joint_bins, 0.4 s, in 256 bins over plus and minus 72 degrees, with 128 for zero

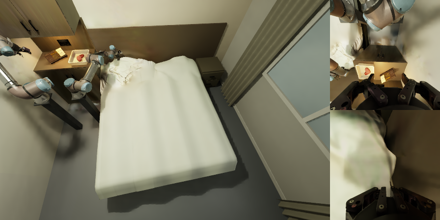R joints -112 -174 -32 -45 88 74, 829 -691 165, 27 -16 -95, 96 -8 28, 9. L joints -59 -35 -113 -96 77 28, 263 131 781, 48 1 -88, -1 100 1, 88. Camera -1200 -976 1695, 49 -15 -86, -22 -97 4

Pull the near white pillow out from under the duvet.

128 128 129 126 128 128 0 128 128 128 128 128 128 255
